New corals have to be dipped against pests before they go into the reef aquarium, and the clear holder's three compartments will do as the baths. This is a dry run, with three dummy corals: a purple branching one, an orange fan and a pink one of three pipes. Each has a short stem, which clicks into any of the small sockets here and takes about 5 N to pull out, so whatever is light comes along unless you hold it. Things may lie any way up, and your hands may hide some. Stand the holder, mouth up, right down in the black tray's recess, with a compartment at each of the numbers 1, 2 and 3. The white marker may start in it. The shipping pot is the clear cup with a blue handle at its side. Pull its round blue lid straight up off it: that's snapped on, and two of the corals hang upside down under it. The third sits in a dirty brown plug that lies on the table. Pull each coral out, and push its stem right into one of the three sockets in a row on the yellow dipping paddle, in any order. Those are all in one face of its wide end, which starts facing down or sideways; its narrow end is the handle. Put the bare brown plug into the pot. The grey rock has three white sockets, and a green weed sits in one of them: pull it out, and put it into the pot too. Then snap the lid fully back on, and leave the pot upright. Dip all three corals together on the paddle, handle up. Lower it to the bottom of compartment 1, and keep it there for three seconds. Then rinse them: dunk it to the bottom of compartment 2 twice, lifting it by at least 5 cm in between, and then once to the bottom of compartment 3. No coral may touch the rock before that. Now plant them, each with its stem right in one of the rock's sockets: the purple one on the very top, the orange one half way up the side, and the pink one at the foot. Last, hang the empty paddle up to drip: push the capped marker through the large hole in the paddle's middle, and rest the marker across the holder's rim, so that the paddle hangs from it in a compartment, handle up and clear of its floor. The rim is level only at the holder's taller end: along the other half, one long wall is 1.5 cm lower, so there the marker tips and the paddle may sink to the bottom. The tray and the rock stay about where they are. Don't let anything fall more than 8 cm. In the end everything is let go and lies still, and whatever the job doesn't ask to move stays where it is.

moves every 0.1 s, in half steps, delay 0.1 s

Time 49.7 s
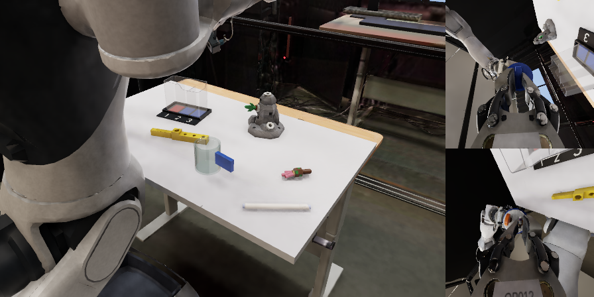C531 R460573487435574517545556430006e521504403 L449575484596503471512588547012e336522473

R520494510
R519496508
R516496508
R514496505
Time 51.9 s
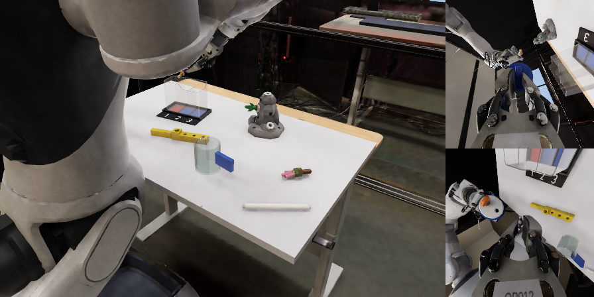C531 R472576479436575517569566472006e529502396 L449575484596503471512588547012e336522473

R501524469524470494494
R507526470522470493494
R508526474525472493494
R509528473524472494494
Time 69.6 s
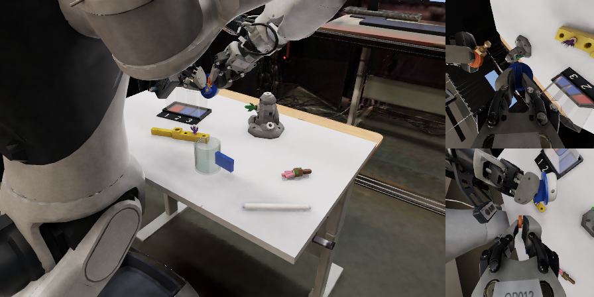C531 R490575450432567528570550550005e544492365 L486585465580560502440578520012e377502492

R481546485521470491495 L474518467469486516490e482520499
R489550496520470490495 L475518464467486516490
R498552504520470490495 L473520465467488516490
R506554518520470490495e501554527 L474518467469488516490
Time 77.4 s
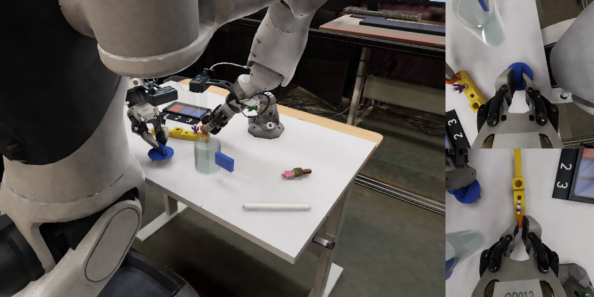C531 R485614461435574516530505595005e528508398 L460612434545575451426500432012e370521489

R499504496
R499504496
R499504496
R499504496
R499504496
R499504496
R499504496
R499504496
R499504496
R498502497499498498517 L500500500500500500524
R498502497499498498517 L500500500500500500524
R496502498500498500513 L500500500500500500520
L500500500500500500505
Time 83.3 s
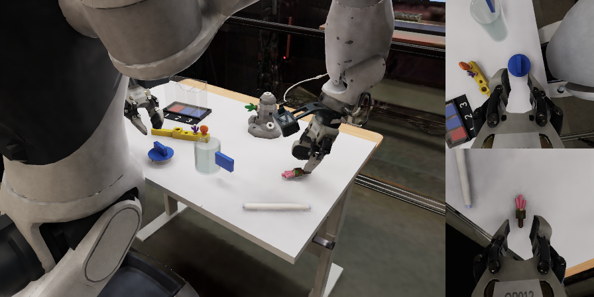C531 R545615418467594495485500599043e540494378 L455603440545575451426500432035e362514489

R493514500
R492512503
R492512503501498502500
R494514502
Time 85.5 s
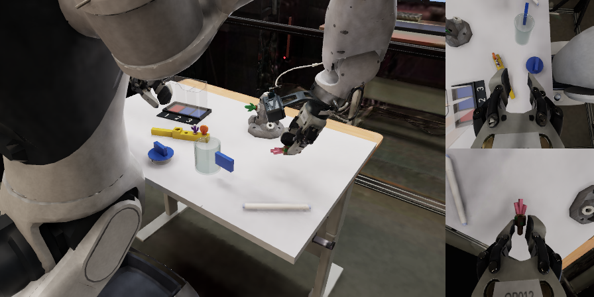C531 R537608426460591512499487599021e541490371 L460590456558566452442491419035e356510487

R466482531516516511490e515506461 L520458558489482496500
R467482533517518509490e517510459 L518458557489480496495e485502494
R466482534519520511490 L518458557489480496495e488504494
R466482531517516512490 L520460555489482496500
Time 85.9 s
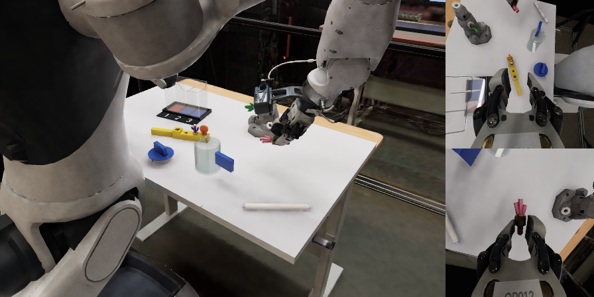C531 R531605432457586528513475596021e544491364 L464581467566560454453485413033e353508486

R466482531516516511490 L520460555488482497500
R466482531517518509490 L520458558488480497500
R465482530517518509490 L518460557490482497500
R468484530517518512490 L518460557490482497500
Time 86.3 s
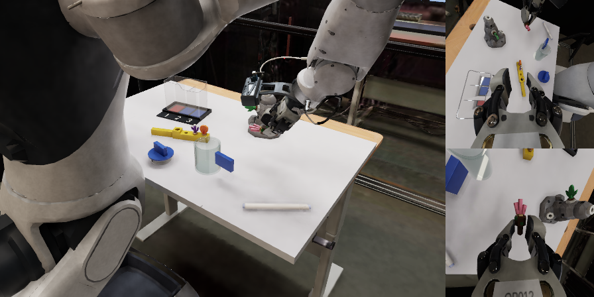C531 R524601439457579544527465590021e545492359 L468573478573554458465477409031e353507486

R464482532517518512490 L520456558489480496500
R466486528516516511490 L519458554489482496500
R458482535520520513490e510530474 L510478533496490498500
R455478543524524514490e512540476 L503494510
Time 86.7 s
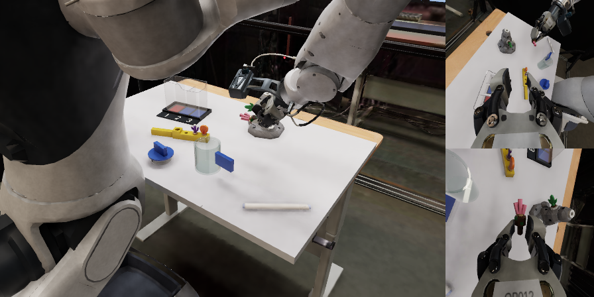C531 R518598446458569559542457580021e547496355 L472565488579549464476471408031e353506486

R446476544525526516490
R447476543523526517490
R446478542523524517490
R447478543524524514490
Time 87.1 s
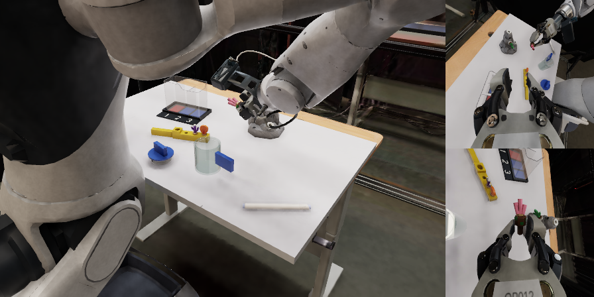C531 R510592456465552578561449561021e549503353 L472565489579549464476471407031e353506486

R446480542522526516490
R445480543523524517490e499560528
R445480543523524517490e495568536
R446480544523524517490
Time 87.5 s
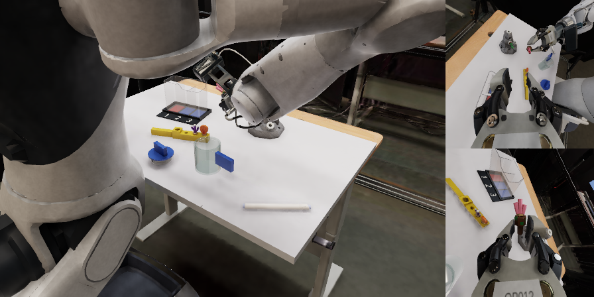C531 R501587466478534591576447538021e548513359 L472565489579549464476471407031e353506486

R443480544523524517490
R446480544525524516490
R452482539521524514490
R460486533517520512490e470580530
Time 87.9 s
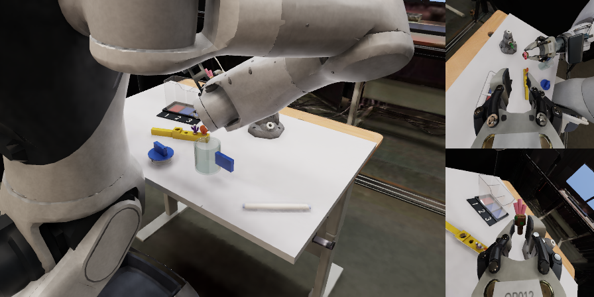C531 R492582475493515599586451514021e545527369 L472565489579550464476471407031e353506486

R466488528515516509490e470582510
R485498517508510507490
R487496513508508507490
R491492515509510505490
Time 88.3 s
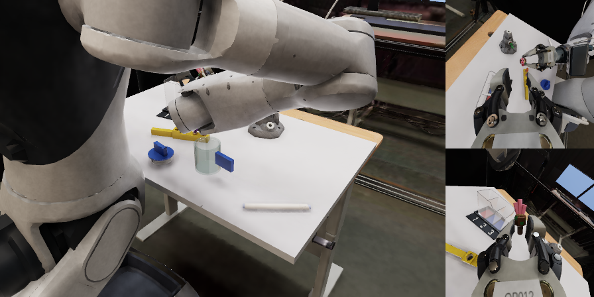C531 R486580480502507600589455501021e540540372 L472565489579550464476471407031e353506486

R490498513508510507490
R491498512506508505490
R493498510504506505490
R495496509504506505490
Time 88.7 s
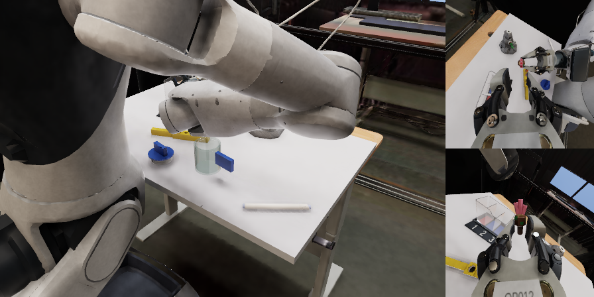C531 R484579482507502600591458494021e535550370 L472565489579550464476471407031e353506486

R495494509505506504490e478536491
R495498509504506502490
R495500506
R498500504e488520491
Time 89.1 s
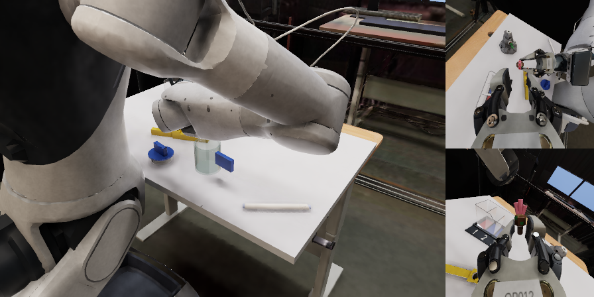C531 R482578484510499599591460490021e531556369 L472565489579550464476471407031e353506486

Re491516489
R504504499
R504502499
hold
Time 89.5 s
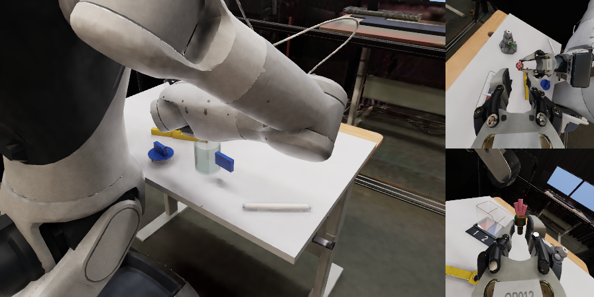C531 R482578484511499599591460490021e530558369 L472565489579550464476471407031e353506486

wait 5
L514510495
L521518489
L523520484498502501500
L512512493
L510510497
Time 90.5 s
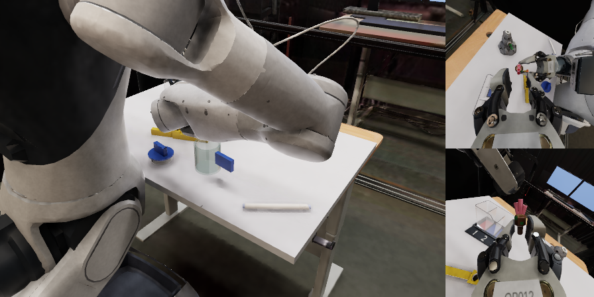C531 R482578484511499599591460490021e530558368 L476567487579550464475471407031e356507487

L510512497
L512512493
L511510494
L509510495
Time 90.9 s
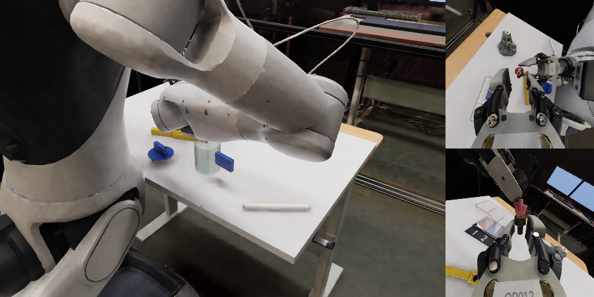C531 R482578484511499599591460490021e530558368 L478569486579550464476471407031e358508488

L509512495500500503500
L508510494
L505504496498500501469
L500502500500500500469
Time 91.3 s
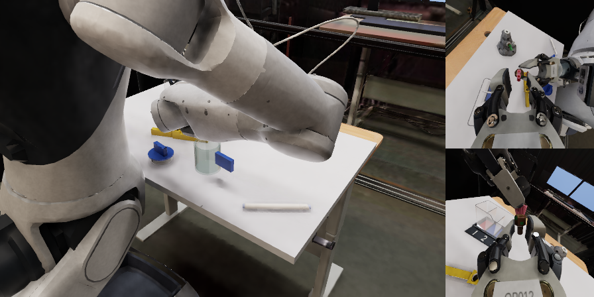C531 R482578484511499599591460490021e530558368 L480570485578551464476471407025e360508489

L500502500500500500482
L500502500500500500493
L500502500500500500493
L500502500500500500493
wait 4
L495490504
L490478507
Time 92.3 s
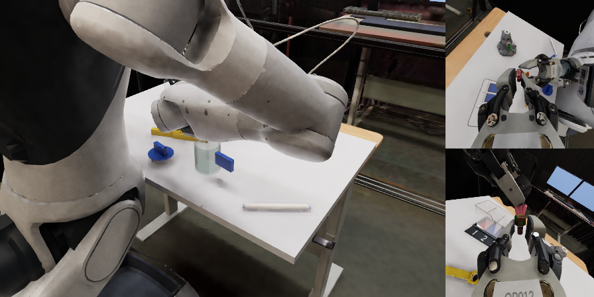C531 R482578484511499599591460490021e530558368 L480570485578551464476471407007e360508489

L487468513
R503502500 L488464514
L493478508
L498488501
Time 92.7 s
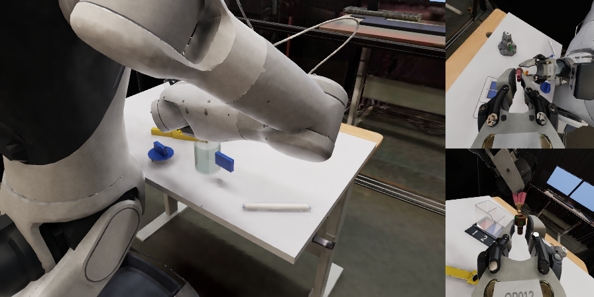C531 R482578484511499599591460490021e530558368 L478566487578551464476471407007e358506488

L499496498
hold
L500496500
L500496500
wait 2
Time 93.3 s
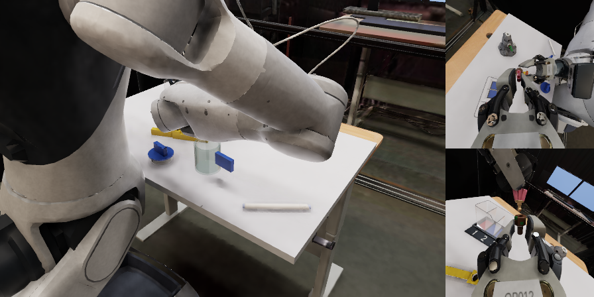C531 R482578484511499599591460489021e531557368 L477565487578551464476471407007e357506488

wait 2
R526498488490492497490 L486500498504500505494
R553498477482486493490 L471500495507500510494
R560490479487490493490e540470437 L474500495508500507494
R540490479487488493490e527478444 L484528482509502508494
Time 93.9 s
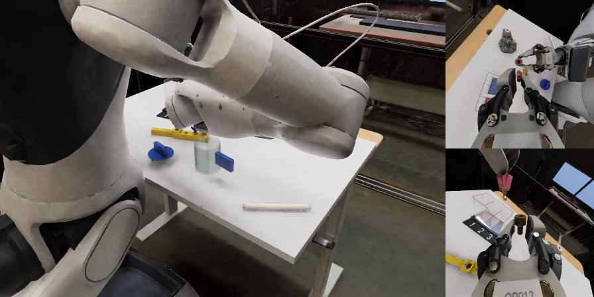C531 R488578482505507600590457499021e536552362 L474564486576555465477473407007e355505487

R530498474482486493490 L487556470511504511494
R536498475484488492490 L488566459511504514494
R524496476484486492490 L488566459511504514494
R512502473483486491490 L488566459511504514494
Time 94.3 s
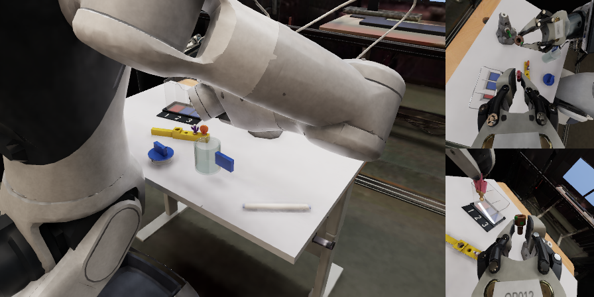C531 R494579477496519598587453513021e541546352 L472574482571563470477480405007e355506487

R509502473484486492490 L489566460511504514494
R505506471482486493490 L488566459511504514494
R505508471483486491490 L487566457511504514494e512528503
R501506472483486491490 L485564458509504515494e514532502
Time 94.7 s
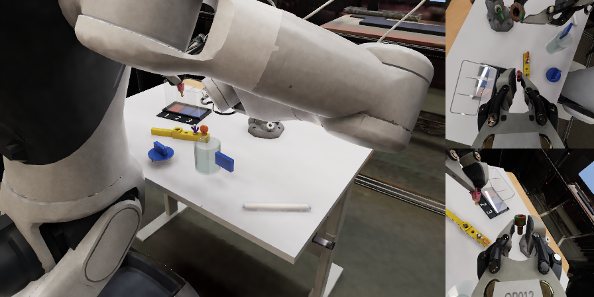C531 R496580471487532594583451528021e545540347 L469587475564573475477487404007e357508488

R502508470481486492490 L491562459510502513494
R505506471481484492490 L492564460511502511494
R506506472484486492490 L487564457510504513494
R506506468480484490490 L491540472505504509494
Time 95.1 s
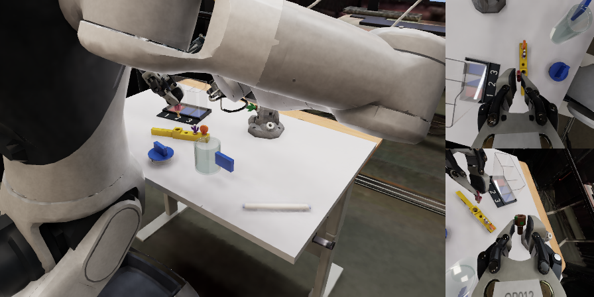C531 R496582465479545587576451544021e546534343 L468599468557580481477493403007e361513488

R504512459476480488490 L496514485
R507508460475478487490
R507512457473478488490
R507510460476480488490
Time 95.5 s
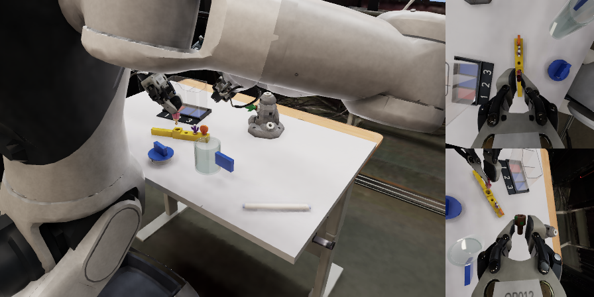C531 R496585457471562573564456563021e548529341 L467602466554582481476494403007e363515489

R512512460475480487490
R507512460473478488490
R502512460473480488490
R495514458473480488490e502496519
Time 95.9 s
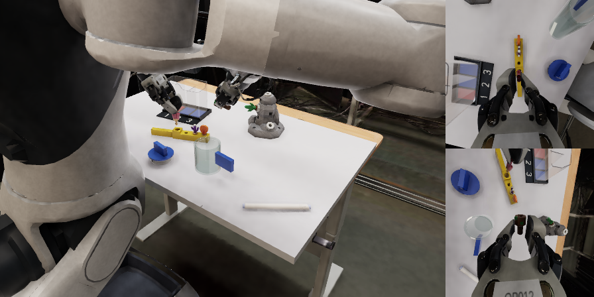C531 R497588448467577554549465580021e548526342 L467602466554582481476494403007e363515489

R491516459475478487490e501498524
R484518459476478488490
R480520457474478490490
R478520459474480490490
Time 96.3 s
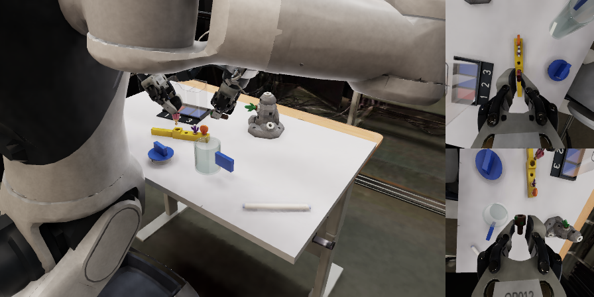C531 R495591439468588536536476590021e549525347 L467602465554582481476494403007e363515489

R482516466480484490490
R484514472484486492490
R491510485491492495490
R491508489492494496490
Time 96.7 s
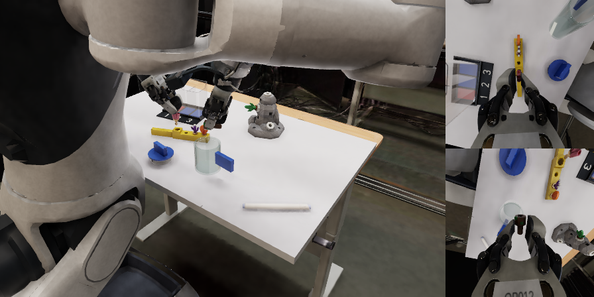C531 R490595432470594517522490597021e549523354 L467602465554582481476494403007e363515489

R492508486490492497490
R492508486492492496490
R495508486492494496490
R493506488493496498490
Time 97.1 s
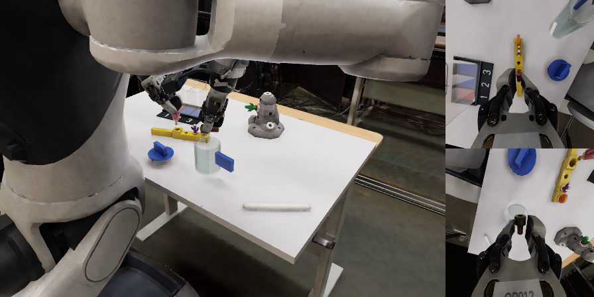C531 R489596429472595510518495598021e548522357 L467602465554582481476493403007e363515489

R494506489495496496490
R494506489495494496490
R493506490494494499490e499486516
R496504495e500486510
